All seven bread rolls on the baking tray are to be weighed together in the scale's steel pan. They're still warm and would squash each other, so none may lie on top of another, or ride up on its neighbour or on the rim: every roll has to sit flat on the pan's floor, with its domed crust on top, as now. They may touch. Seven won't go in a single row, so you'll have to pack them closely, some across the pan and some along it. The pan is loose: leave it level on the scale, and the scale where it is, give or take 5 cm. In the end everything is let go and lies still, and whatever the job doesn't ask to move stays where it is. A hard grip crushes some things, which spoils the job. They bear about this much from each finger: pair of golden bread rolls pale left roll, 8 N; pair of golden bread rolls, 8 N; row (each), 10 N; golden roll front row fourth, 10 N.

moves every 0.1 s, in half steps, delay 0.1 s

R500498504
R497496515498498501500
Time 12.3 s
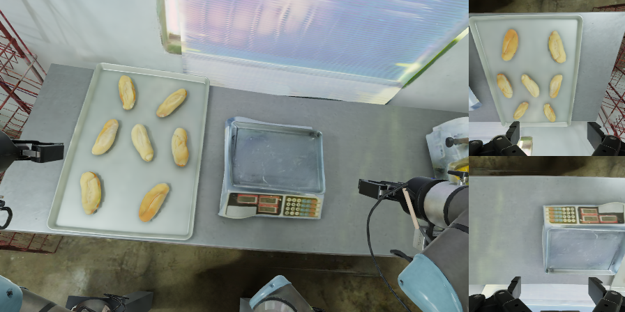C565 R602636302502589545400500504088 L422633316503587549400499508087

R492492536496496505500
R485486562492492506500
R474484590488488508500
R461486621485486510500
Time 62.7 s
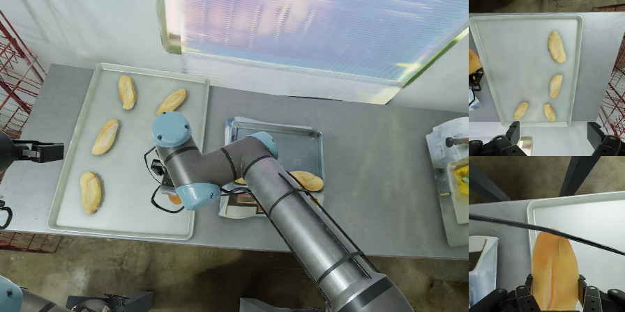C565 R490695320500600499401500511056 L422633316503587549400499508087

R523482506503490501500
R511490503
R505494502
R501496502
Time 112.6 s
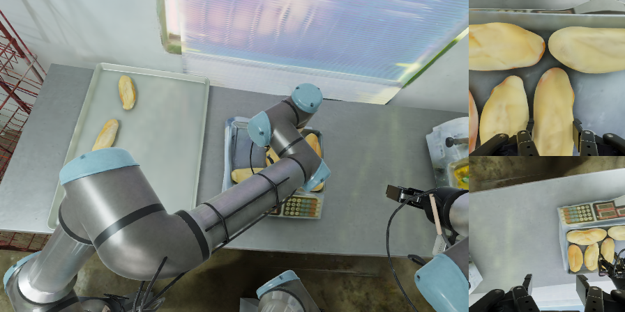C565 R617636298510589545402501520061 L565709354500600500400500504050

L500492500500500500508
L498484501500500500508
L498458501
L498430501
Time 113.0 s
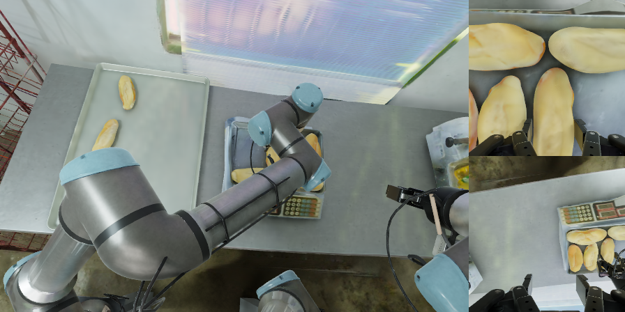C565 R617636298510589545402501520061 L565709354499600499400499504058

L483390502
L466360504
L437348508502516499500
L411344510502532499500
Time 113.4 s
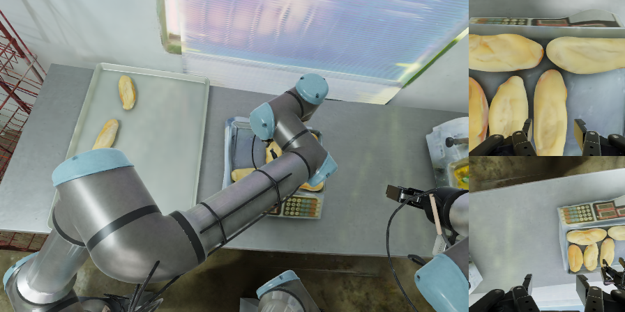C565 R617636298510589545402501520061 L562696354499600499400499504058

L423380508502530499500
L443418507502524499500
L464452505500514500500
L481474503500508500500
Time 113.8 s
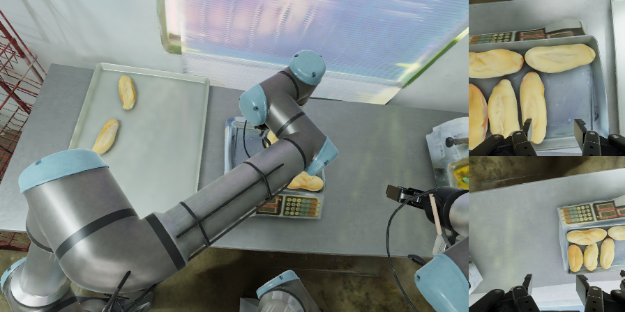C565 R617636298510589545402501520061 L554683355499600500401500516058

L490486503
L494490501
L496494502
L498496501
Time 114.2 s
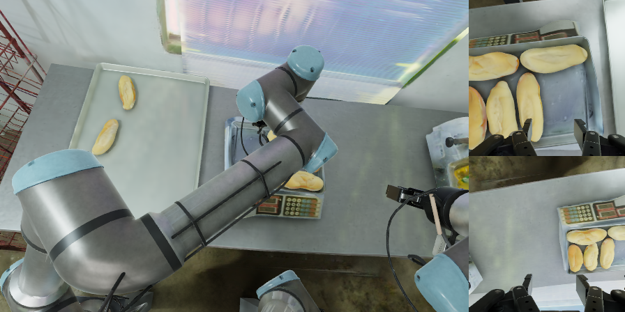C565 R617636298510589545402501520061 L553681355499600500402499518058

hold
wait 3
L485508510
L438522541
L362544582500502500500
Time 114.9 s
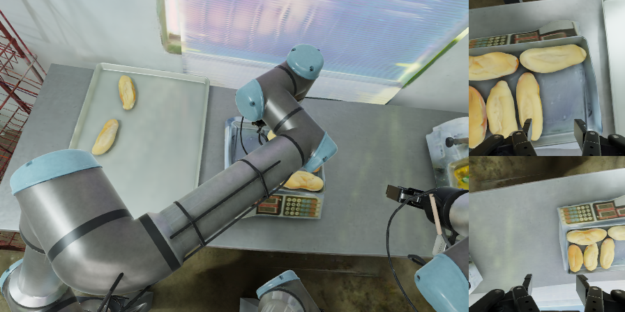C565 R617636298510589545402501520061 L552681356500600500402500518058

L272570620
L296562605
L227578616500504500500
L288560582
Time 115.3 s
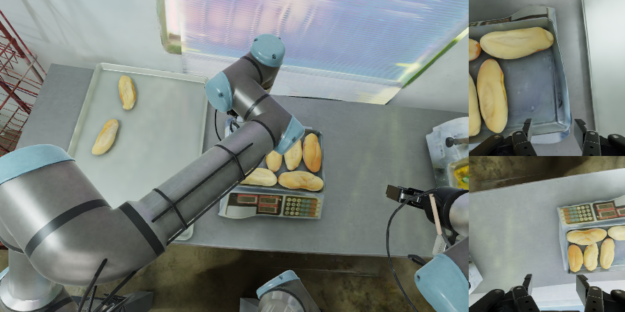C565 R617636298510589545402501520061 L529688369500600500402500519058

L213580585
L274562560
L197582553500504500500
L263564534
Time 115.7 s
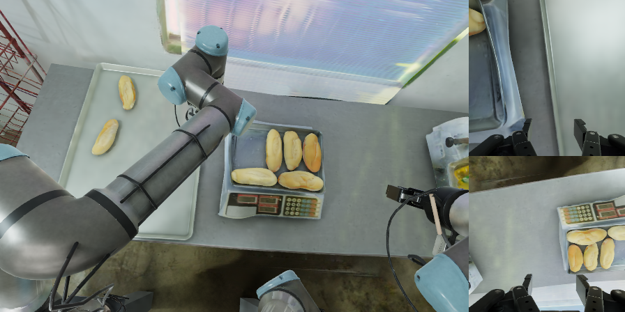C565 R617636298510589545402501520061 L498696379500600500402500520058

L194582518500506500500
L265562507
L206578485
L277560482
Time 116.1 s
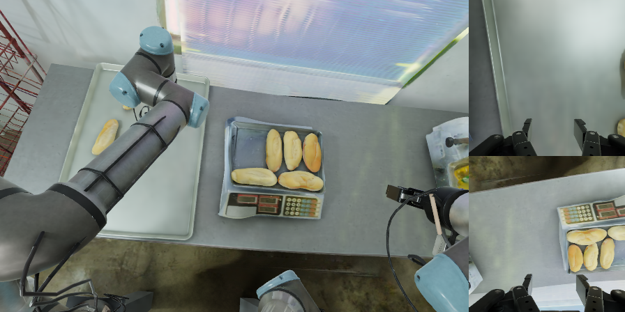C565 R617636298510589545402501520061 L466705381500600500402500521058

L238570459500504500500
L305552463
L285558445
L293556435500504500500
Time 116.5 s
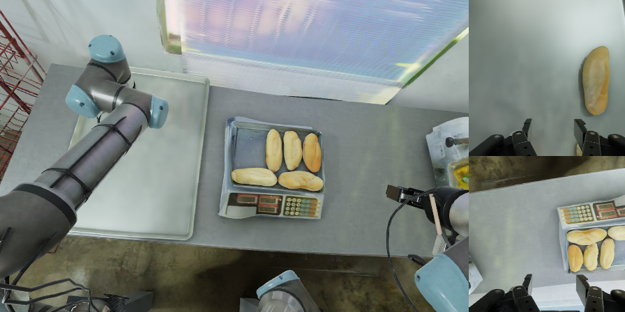C565 R617636298510589545402501520061 L438712378500600500403500523058

L322550439
L371536452
L422522466
L459512481
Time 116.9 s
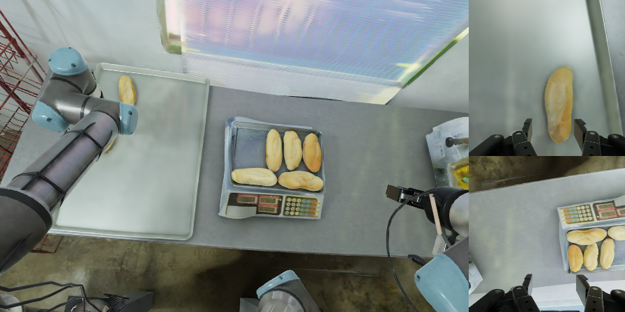C565 R617636298510589545402501520061 L418717371500600501403500524058

L481508490
L492504493
L495504496
hold
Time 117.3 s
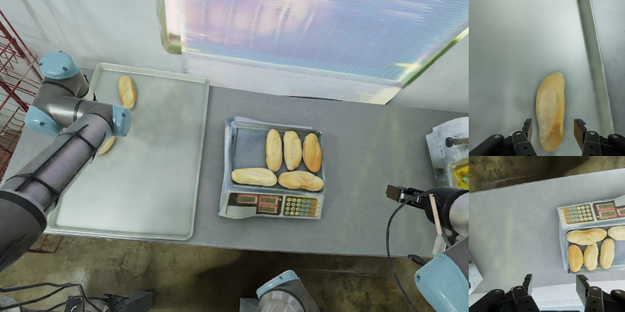C565 R617636298510589545402501520061 L415718370500600501403500524058

hold
hold
hold
hold
L503508501500500500515
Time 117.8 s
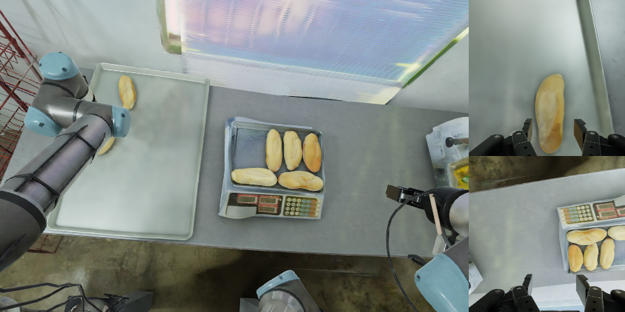C565 R617636298510589545402501520061 L415718370500600500403500524058

L504518503500500500515
L504530503500500500515
L504540503498500501515
L503536501
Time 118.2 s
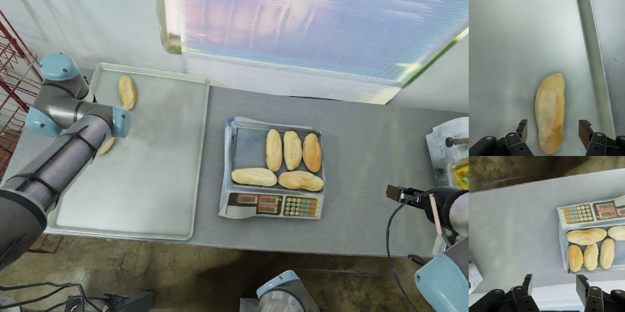C565 R617636298510589545402501520061 L415720370500600501403500524073

L503536501
L502534499
L502534499
L500534500
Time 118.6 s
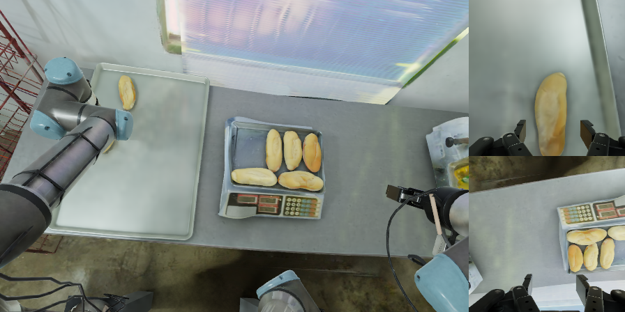C565 R617636298510589545402501520061 L416724370500600500403500524073

L500532500
L500530500
L500528500
L500526500
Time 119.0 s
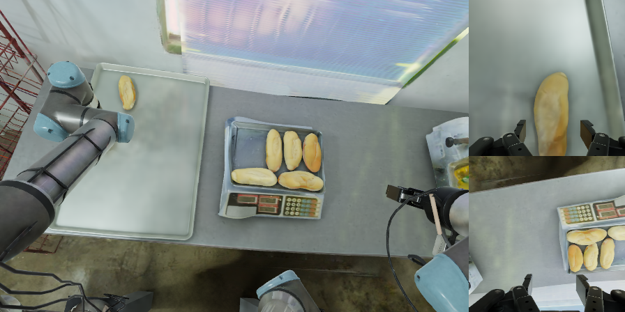C565 R617636298510589545402501520061 L416727370500600500403500524073

L500524500
L500522500
L500520500
L500518500
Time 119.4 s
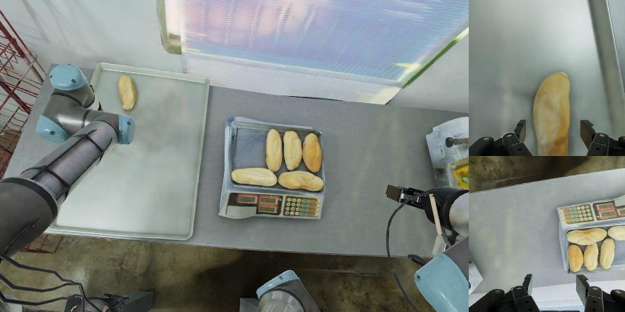C565 R617636298510589545402501520061 L416730370500600500403500524073

L500516500
L500516500
L500514500
L499514498
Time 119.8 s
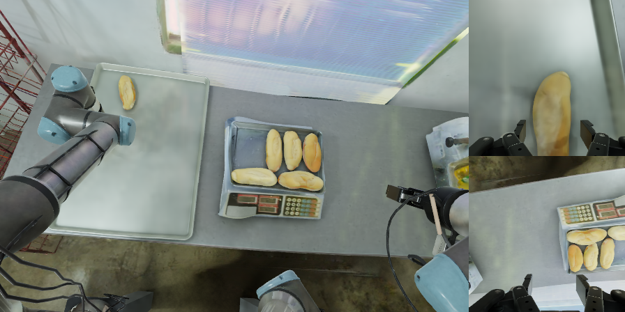C565 R617636298510589545402501520061 L416731370500600500403500524073

L499512498
L499512498
L500512500
L500512500
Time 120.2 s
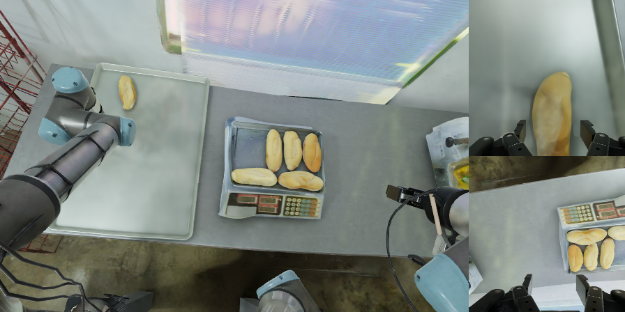C565 R617636298510589545402501520061 L416733370500600500403500524073

L500512500
L500512500
L500512500
L499512498
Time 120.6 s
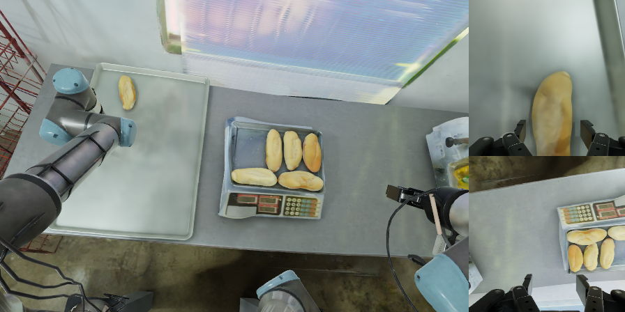C565 R617636298510589545402501520061 L416734370500600500403500524073

L499510498
L499508498
L500506500
L500506500
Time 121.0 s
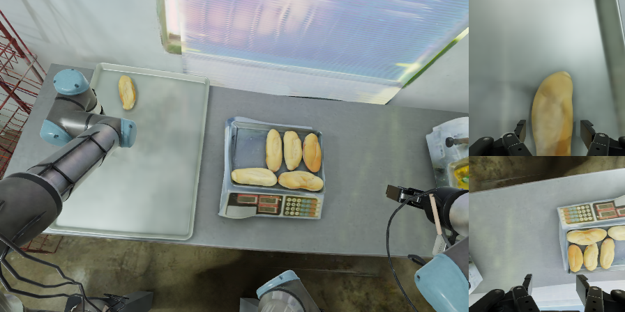C565 R617636298510589545402501520061 L416734370500600500403500524073

L500504500
hold
hold
hold
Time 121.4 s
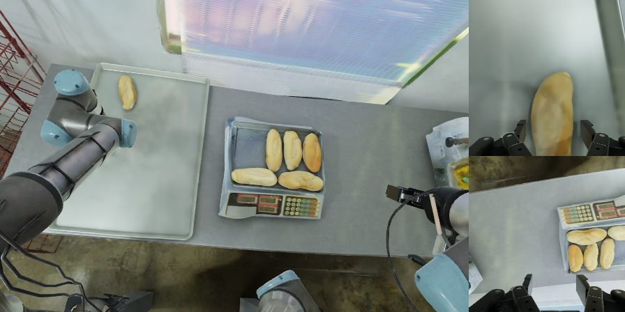C565 R617636298510589545402501520061 L416735370500600500403500524073

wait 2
L500498500500502500477
L500498500500502500477
L500498500500502500477
hold
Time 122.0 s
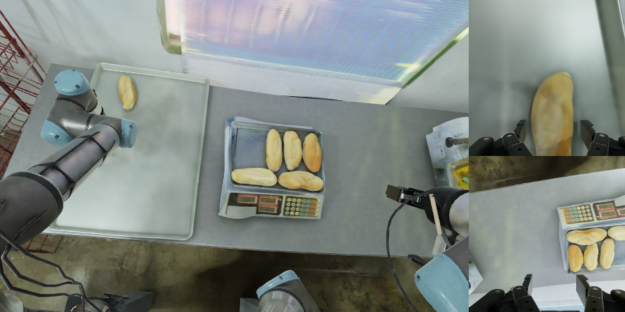C565 R617636298510589545402501520061 L416735370500600500403500524060

L500498500500500500490
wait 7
L500492500
L500482500
L500454500
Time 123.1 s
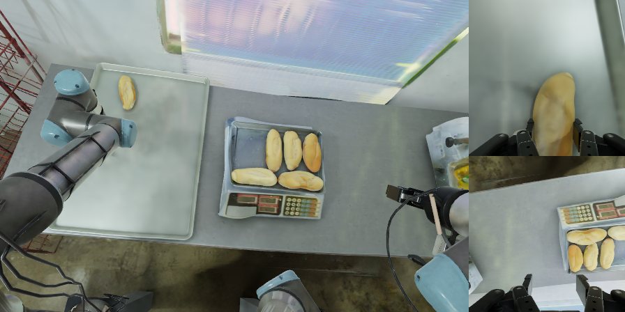C565 R617636298510589545402501520061 L416734370499600500403500524051

L500430500
L517394498
L532366497
L562354493500484500500
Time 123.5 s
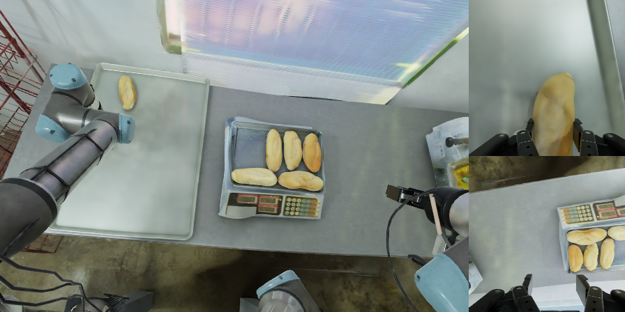C565 R617636298510589545402501520061 L417725370499600500403500524051

L587350489500468500500
L612360485500462500500
L630372482500460500500
L605406486500470500500
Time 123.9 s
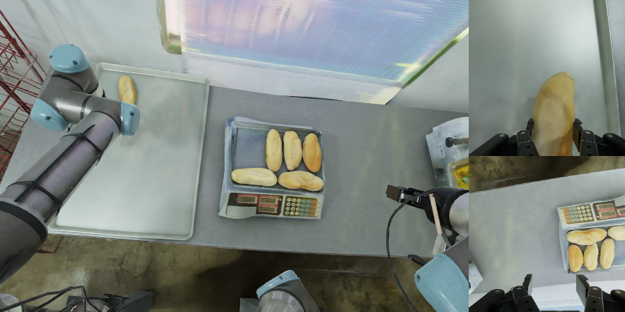C565 R617636298510589545402501520061 L427707369499600500401500512051

L612414485500480500500
L618414484500490500500
L595434487
L570452491
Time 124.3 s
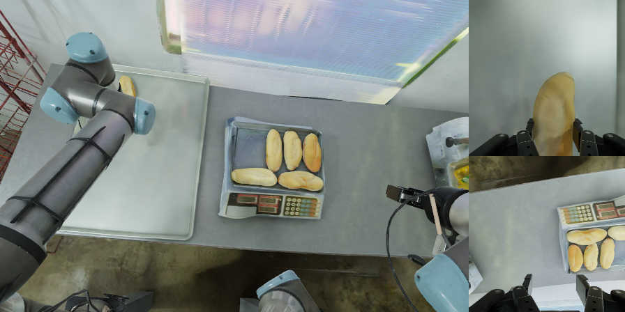C565 R617636298510589545402501520061 L441697367499600500400499504051

L540474495
L521488496
L508494498
L504498498
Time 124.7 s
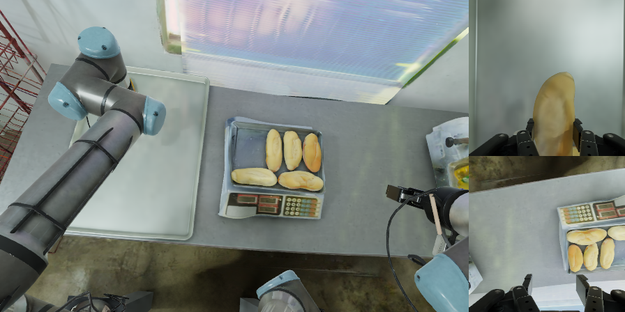C565 R617636298510589545402501520061 L446693367499600500400499504051

hold
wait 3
L526500507
L596498520
L701496531
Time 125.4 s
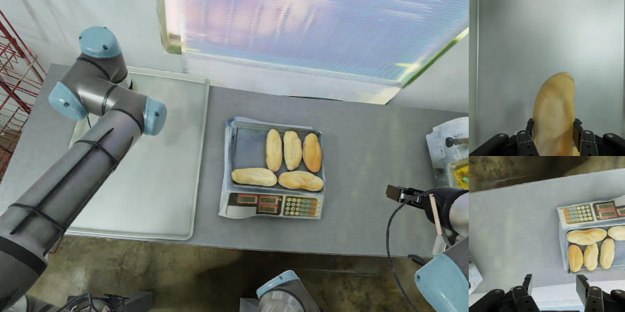C565 R617636298510589545402501520061 L448693367500600500400500504051

L816498528
L780500520
L714502509
L767504486
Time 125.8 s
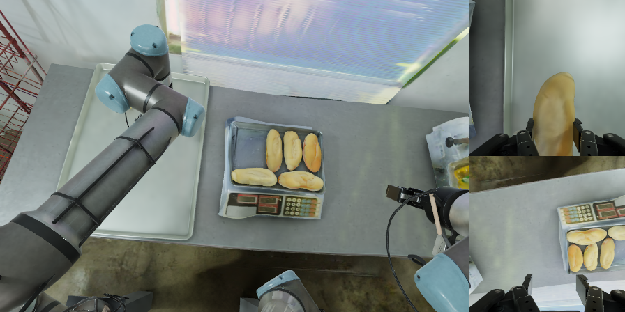C565 R617636298510589545402501520061 L479692371500600500400500504051

L704506485
L786508456
L716508461
L762510432
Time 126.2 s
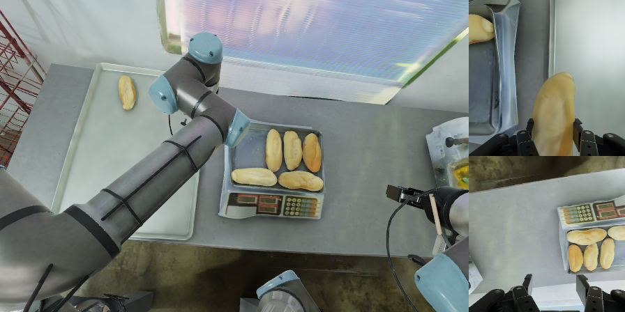C565 R617636298510589545402501520061 L511693368500600500400500504051

L765512413
L705510426
L664508434
L593506459
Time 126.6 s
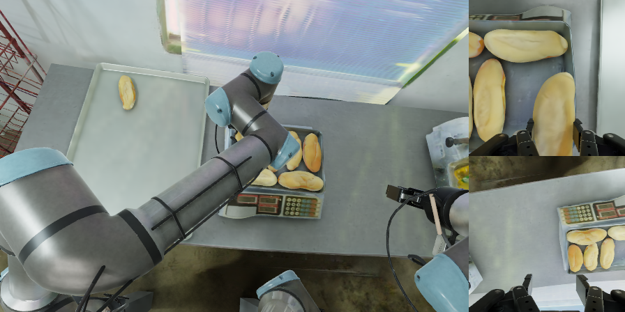C565 R617636298510589545402501520061 L542694358500600500400500504051

L545504479
L512502494
L493502504
L482502509
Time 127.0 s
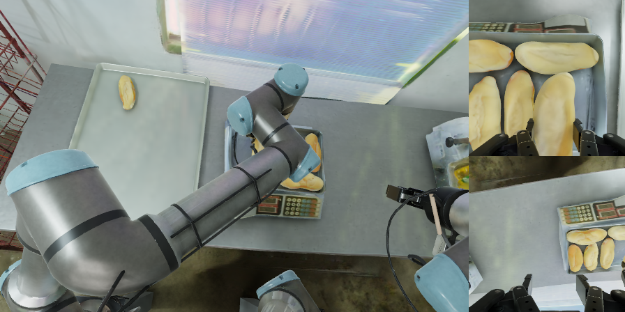C565 R617636298510589545402501520061 L550694354500600500400500504051

L480502510
L480502510
L484500508
L491498505
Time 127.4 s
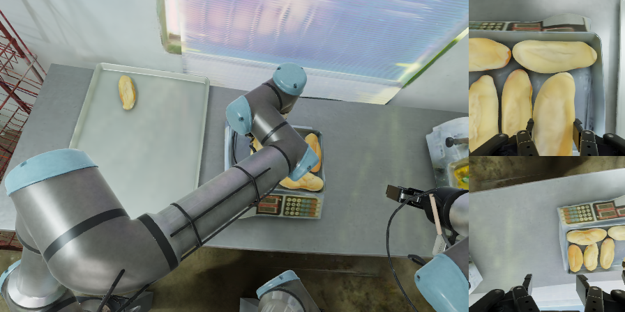C565 R617636298510589545402501520061 L548695355499600500400499504051

L496496502
hold
L504498498
L505498497
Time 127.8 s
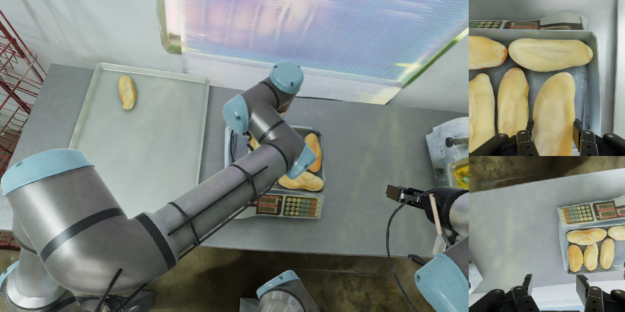C565 R617636298510589545402501520061 L547694355499600500400499504051

L505500497
L505500497
L504500498
hold
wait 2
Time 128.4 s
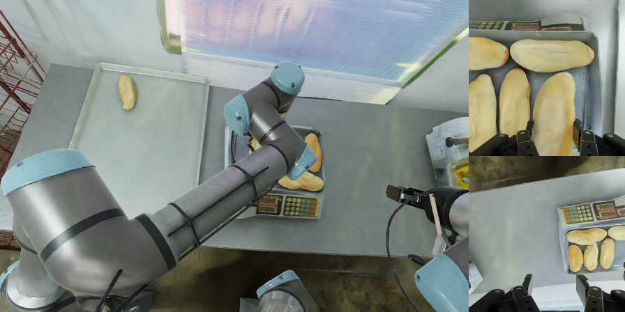C565 R617636298510589545402501520061 L548694355500600500400500504051

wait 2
L500508500
L501516502500498500500
L501524502
L500532500
L500538500
L500540500
L500542500
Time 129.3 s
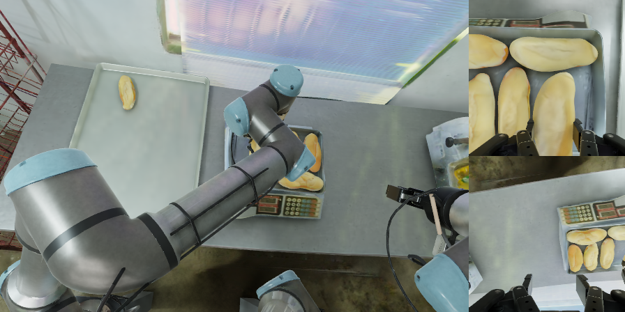C565 R617636298510589545402501520061 L548698355500600500400500504051

L499540498
L499538498
L499536498
L499532498
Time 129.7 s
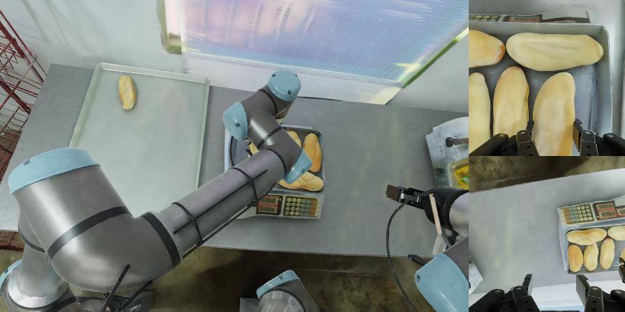C565 R617636298510589545402501520061 L548702355500600500400500503051

L499530498
L500528500
L500524500
L500522500
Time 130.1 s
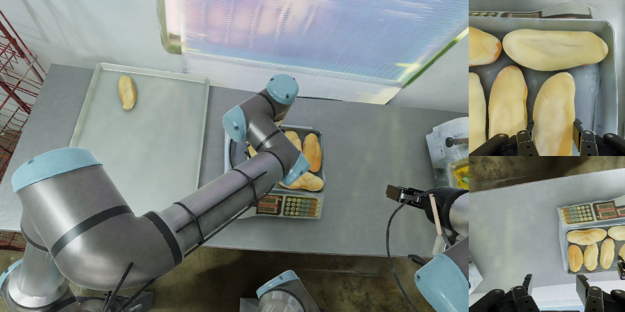C565 R617636298510589545402501520061 L548705355500600500400500503051

L499518498
L500516500
L502514499
L502514499
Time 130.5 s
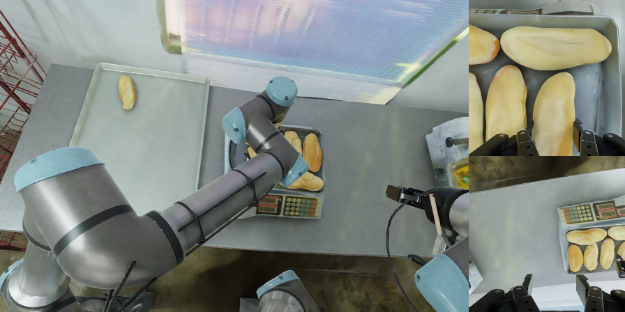C565 R617636298510589545402501520061 L548707355500600500400500503051

L504512498
L506510499
L508508498
L508506498
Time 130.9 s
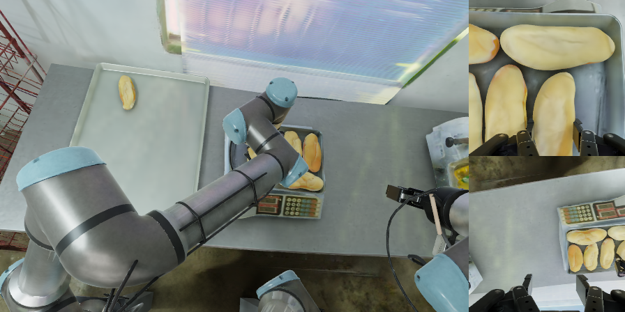C565 R617636298510589545402501520061 L548708355500600500400500503051

L509504500
L509502500
L509502500
L508502498
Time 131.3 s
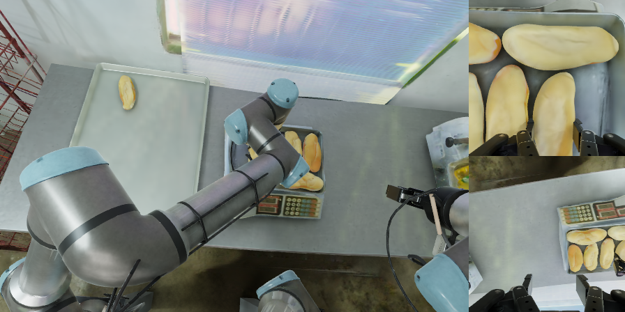C565 R617636298510589545402501520061 L550708355500600500400500503051

L508502498
L508504498
L508504498
L506504499
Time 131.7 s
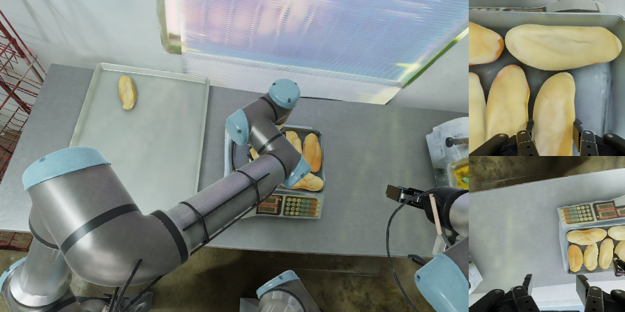C565 R617636298510589545402501520061 L550709355500600500400500503051

L506504499
L504504500
L503504501
hold
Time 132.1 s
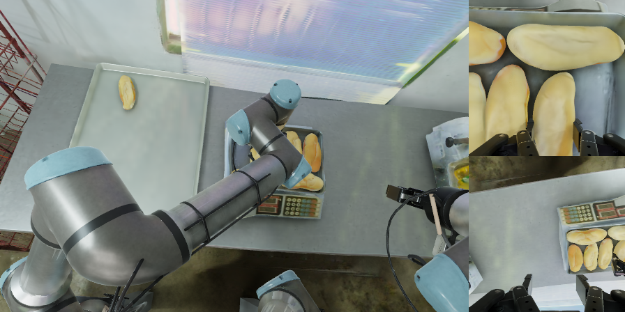C565 R617636298510589545402501520061 L551709355499600500400499503051

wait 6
L500498500500500500508
L499498498500500500508
L499490498500500500508
L497482499500500500508
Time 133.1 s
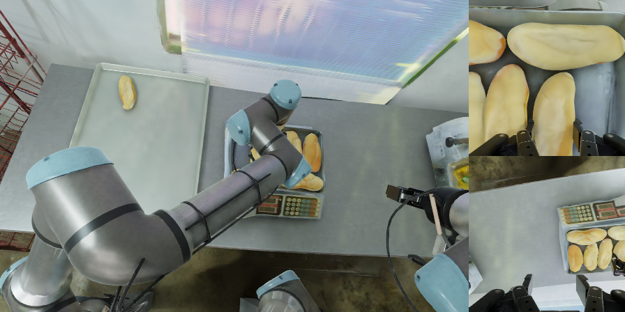C565 R617636298510589545402501520061 L551709355500600500400500503057

L497456499
L497428499
L484390508
L472362515
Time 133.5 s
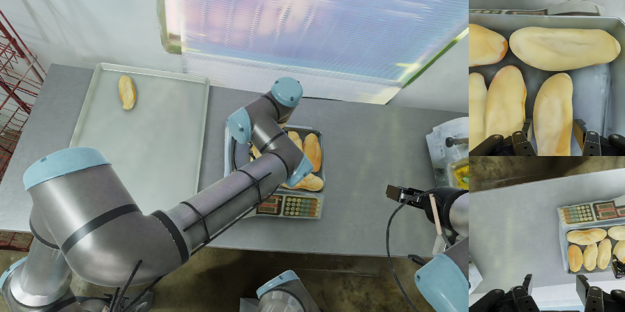C565 R617636298510589545402501520061 L551704355499600500400499503059

L445348528500484500500
L422346540500468500500
L430382534500468500500
L448418525502474499500
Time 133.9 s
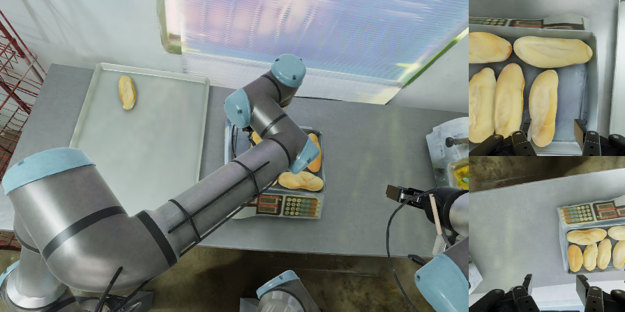C565 R617636298510589545402501520061 L545687359499600500400499496059

L467452515502484499500
L483474506502492499500
L491486505
L495490503
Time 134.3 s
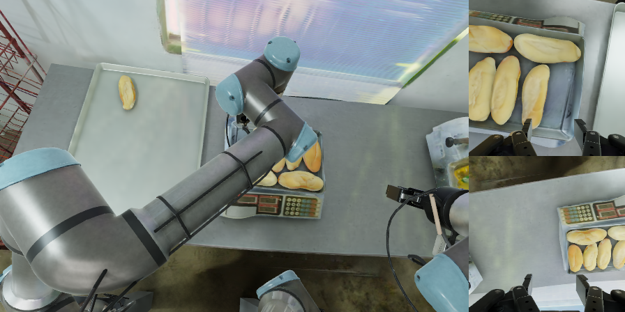C565 R617636298510589545402501520061 L541682360499600500401499490059

L496494502
hold
hold
hold
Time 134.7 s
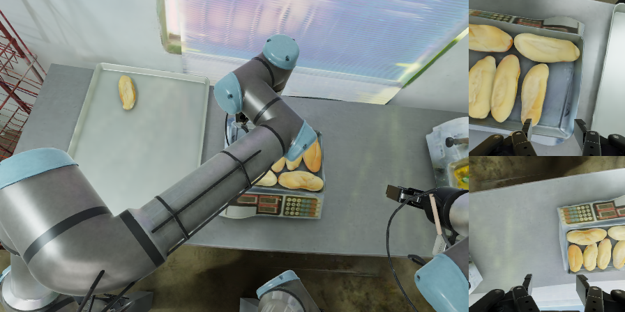C565 R617636298510589545402501520061 L540681361500600500401500489059

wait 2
L489508513
L451522554500498500500
L392546614500494500500
L319574677498490501500
L337566656498492501500
